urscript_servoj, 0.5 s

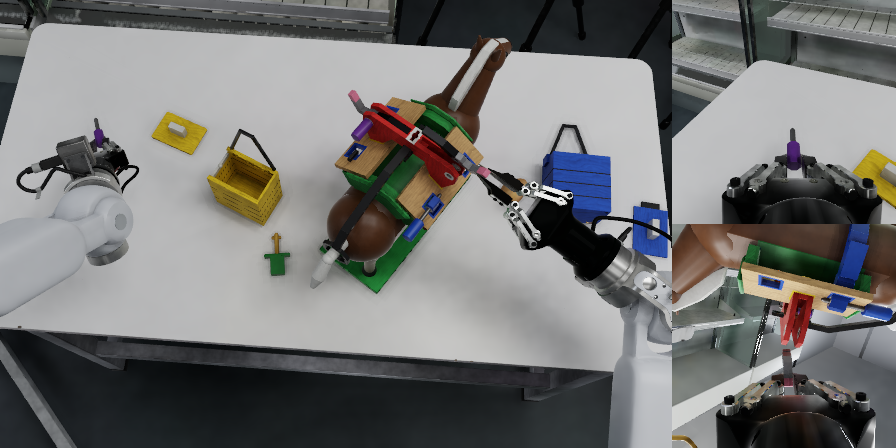R joints 131 -49 -144 91 -136 -4 59, 553 -216 305, 52 82 23, -79 57 -25, 10. L joints -48 -51 116 -85 -143 -13 -36, 703 386 59, 73 29 -62, 37 -93 -1, 14. Camera 184 -41 1081, 35 1 -94, 4 -100 0
servoj([2.2868, -0.8625, -2.5054, 1.5855, -2.3740, -0.0665, 1.0364]) # right
rq_move(226) # right
servoj([-0.8294, -0.8877, 2.0309, -1.4834, -2.5012, -0.2294, -0.6318]) # left
rq_move(213) # left

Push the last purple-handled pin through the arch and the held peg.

rq_move(255) # right
servoj([-1.0118, -0.9119, 1.9925, -1.7466, -2.5153, -0.2542, -0.7916]) # left
rq_move(255) # left
